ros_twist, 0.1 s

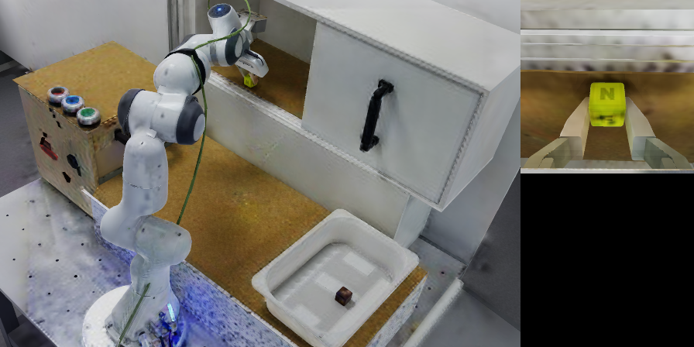R 657 242 262, 46 -1 -89, -1 100 -1, 34. Camera -619 -875 1287, 59 48 -65, 67 -74 7

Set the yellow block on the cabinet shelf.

twist: {linear: {x: 0.000, y: 0.000, z: 0.000}, angular: {x: 0.00, y: 0.00, z: 0.00}}
gripper: {position: 0.000}
